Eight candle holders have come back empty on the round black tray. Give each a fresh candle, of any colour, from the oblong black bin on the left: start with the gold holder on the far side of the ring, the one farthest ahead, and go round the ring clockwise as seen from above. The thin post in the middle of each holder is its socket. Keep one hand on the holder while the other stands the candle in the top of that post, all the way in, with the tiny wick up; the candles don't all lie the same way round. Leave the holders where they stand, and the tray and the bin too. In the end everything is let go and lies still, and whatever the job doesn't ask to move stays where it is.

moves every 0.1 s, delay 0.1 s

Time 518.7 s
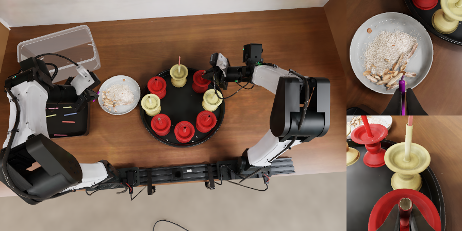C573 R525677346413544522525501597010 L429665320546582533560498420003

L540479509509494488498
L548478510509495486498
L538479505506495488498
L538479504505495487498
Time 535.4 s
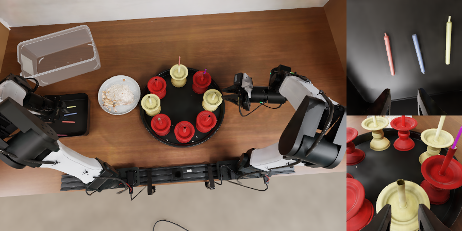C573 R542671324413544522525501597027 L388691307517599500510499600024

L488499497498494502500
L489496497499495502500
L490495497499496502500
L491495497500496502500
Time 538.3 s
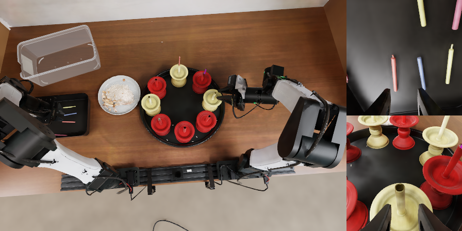C573 R538675325413544522524498597027 L383693307513599501503498600024

R490499500496501502500 L505525491496500497500
R490499500497501501500 L505524492496501497500
R490500500 L505524492496501496500
R491500499497501501500 L506524492496501496500
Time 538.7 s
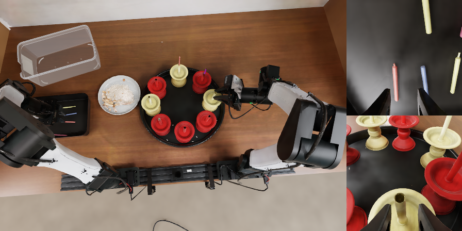C573 R535677325413544522524499597027 L382696306512599501503498600024

R494498499497501501500 L506521492496501496500
R496497499 L507518493497501497500
R497496500 L506516493497501497500
R497496500 L507515493497501497500
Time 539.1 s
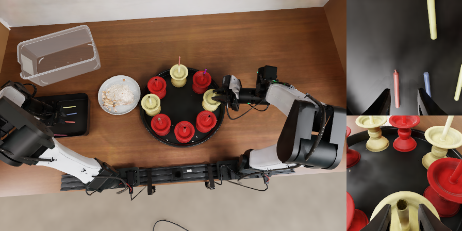C573 R534677325413544522525502597027 L382698306513599501502499600024

R498496500 L506514494497501497500
R498496500 L506514494497501497500
R498497500 L505512495497501497500
R499498500 L504508496
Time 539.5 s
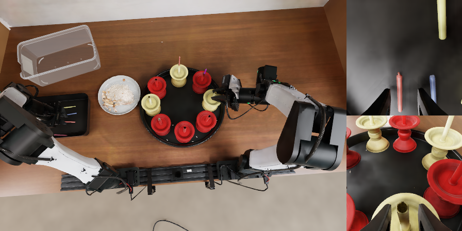C573 R534677325413544522525502597027 L383701305514599499502500600024

L501503499
hold
hold
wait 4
R500500500500500500480 L501501499500500500476
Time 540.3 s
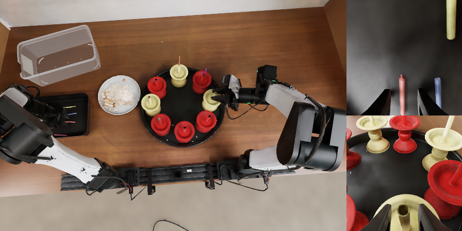C573 R533676325413544522525502597027 L383702304515599499503501600024

R500500500500500500480 L501501499500500500476
R500500500500500500492 L501501499499500500493
L501501498
L501501499
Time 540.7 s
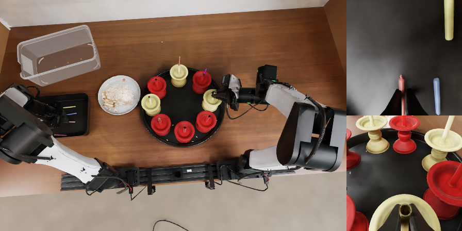C573 R533676325413544522525501597009 L383702305515599499503501600003

L501501499
L501501499
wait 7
L503479499504504501498
L506457500508508502498
L513440503514512503498
L515430511522515506498
L523433513525517506498
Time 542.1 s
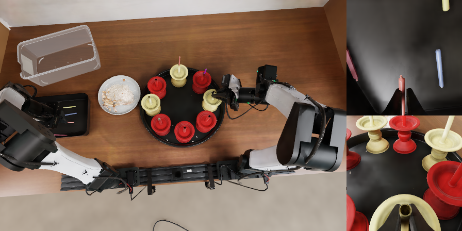C573 R533676325413544522525501597009 L386692303514599501510497599003

L532438513525519504498
L538442514525520503498
L541443516525521502498
L545454519525520502498
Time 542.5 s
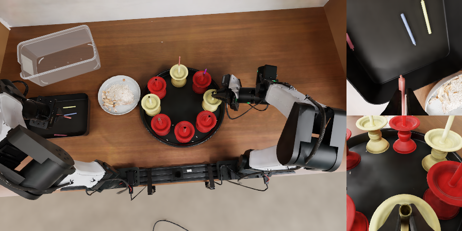C573 R533676325413544522525501597009 L393675304509598520526478594003

L547465521524519502498
L542475519519516500498
L542478520519515500498
L544481522520514501498
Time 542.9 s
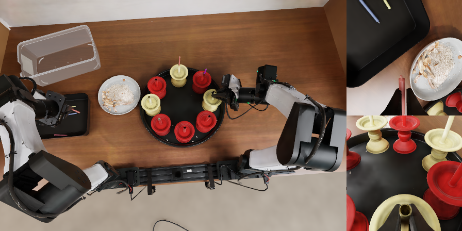C573 R533676325413544522525501597009 L405668308510593535543464583003

L544482520519514501498
L545481517518513500498
L547482515518513499498
L545483513517511498498
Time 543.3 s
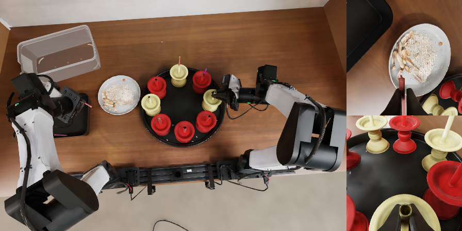C573 R533676325413544522525501597009 L417666314512587547557455569003

L546482509517512498498
L548483506517512498498
L546483503516512498498
L547483502516512498498
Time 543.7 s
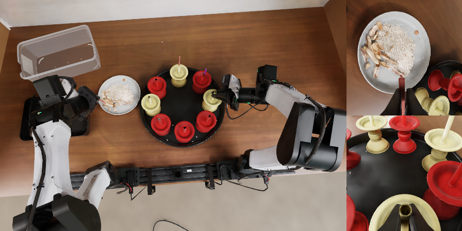C573 R533676325413544522525501597009 L430665317516580558567448553003

L548483502516512499498
L544484501515511499498
L541485499515510500498
L542486498515510500498
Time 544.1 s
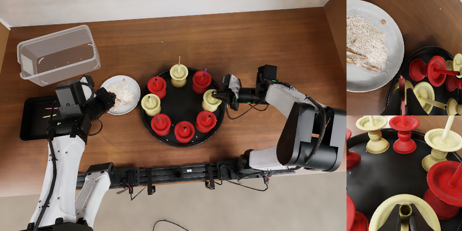C573 R533676325413544522525501597009 L444663319525570567574442534003

L539486497514509500498
L538486496514509500498
L540486495515509500498
L537486495514509500498
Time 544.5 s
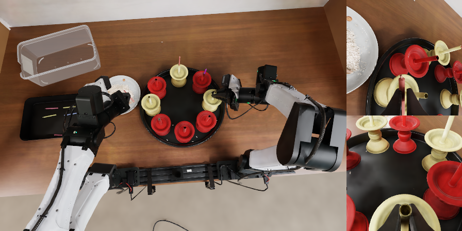C573 R533676325413544522525501597009 L458662319532561572579441515003

L537486495514509500498
L538486496515509501498
L536486495514508501498
L536487497514508501498
